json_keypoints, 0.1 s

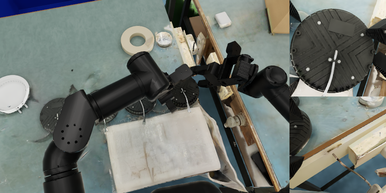R 511 -241 43, 36 45 -82, -49 -66 -58, 64. L 457 -113 11, 8 -25 -96, -95 -30 0, 94. Camera 155 54 889, 36 -9 -93, -23 -97 0
{"right": {"points": [467.9, -295.8, 140.6, 531.2, -213.8, 66.8, 490.2, -269.0, 18.3]}, "left": {"points": [447.5, -82.5, 126.8, 403.0, -130.3, 11.0, 512.0, -95.6, 11.3]}}

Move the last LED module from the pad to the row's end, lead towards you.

{"right": {"points": [474.5, -288.8, 134.7, 536.6, -205.5, 62.0, 497.2, -258.6, 13.7]}, "left": {"points": [454.4, -87.6, 123.1, 411.0, -138.3, 8.1, 520.1, -103.6, 8.6]}}
